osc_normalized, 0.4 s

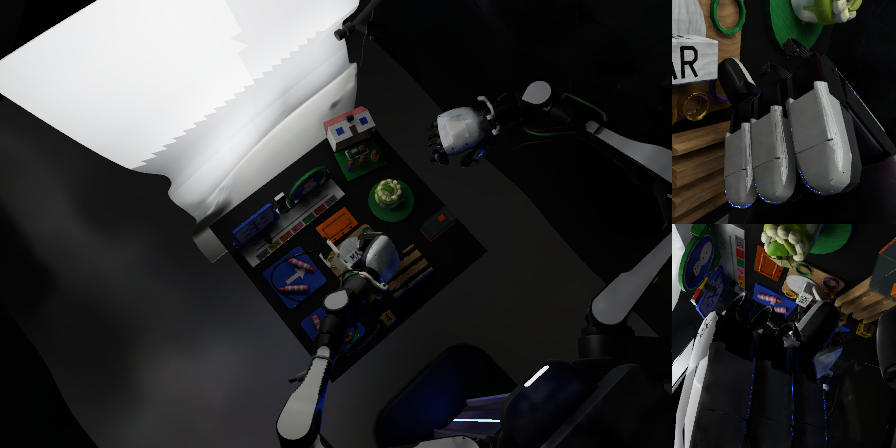R 407 -290 161, -43 44 -79, -71 -70 0, 24, tips 40 96 67, 43 46 72, 23 74 5, 38 72 -9, 49 71 -26. L 411 -7 35, 12 0 -99, -1 -100 0, 68, tips 31 -119 77, 32 -26 80, 17 -76 7, 31 -76 -4, 42 -79 -24. Camera 215 248 1392, 21 -19 -96, -68 -74 0

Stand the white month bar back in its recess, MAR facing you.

[0.000, 0.000, 0.000, 0.000, 0.000, 0.000, 0.40, 0.000, 0.000, 0.000, 0.000, 0.000, 0.000, 0.000, 0.000, 0.000, 0.000, 0.000, 0.000, 0.000, 0.000, 0.000, 0.007, -0.010, 0.015, 0.011, 0.387, -0.021, -0.70, -0.006, -0.025, 0.000, -0.005, 0.022, 0.002, 0.000, 0.000, 0.000, 0.000, 0.000, 0.000, 0.000, 0.000, 0.000]
